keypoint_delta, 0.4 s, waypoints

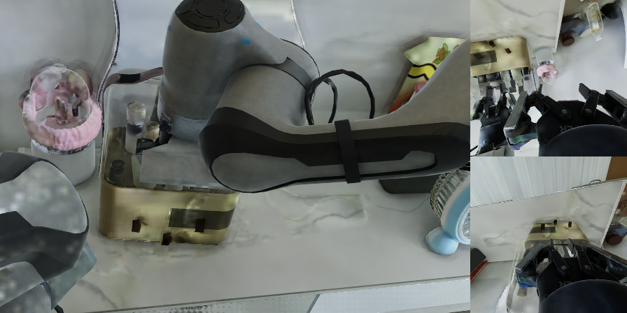R 12 544 534, -1 97 23, -100 1 -8, 41. L -188 506 416, -24 38 90, -97 -19 -18, 88. Camera 751, 13 66 74, 98 -19 0

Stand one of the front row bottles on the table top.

R498463542465505409544504416 L504504501539504509462487495
